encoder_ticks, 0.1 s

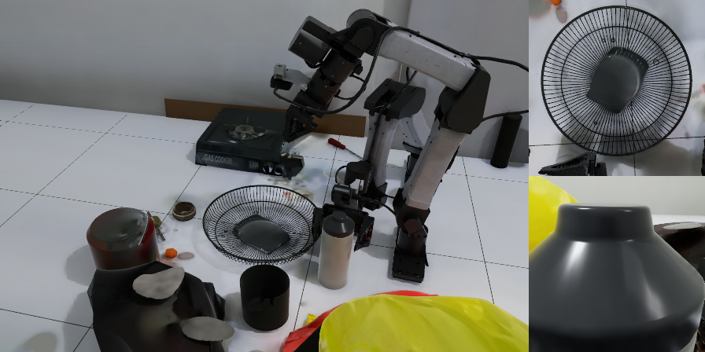R joints 66 131 51 87 -22 3, 158 325 118, 5 99 10, 100 -5 1, 87. L joints 12 77 100 -83 7 10, 281 225 319, 50 -1 -87, 1 -100 2, 94. Camera 58 1126 775, 26 -81 -53, -95 -31 0
2793,3543,2628,3038,1803,2082,87,2185,2928,3183,1103,2128,2160,94

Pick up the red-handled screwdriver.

2794,3537,2622,3036,1806,2080,88,2185,2928,3183,1103,2128,2160,94
